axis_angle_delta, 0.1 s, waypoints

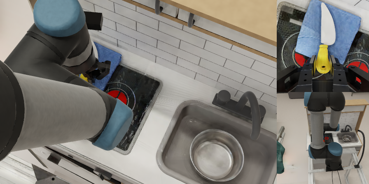R 377 95 94, 7 2 -100, 32 -95 0, 24. Camera 82 -179 945, 34 16 -93, 43 -90 0

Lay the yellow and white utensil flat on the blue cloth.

position: -0.1 0.0 -0.6; rotation: 0.05 0.99 0.12 0.2; gripper: 0.0
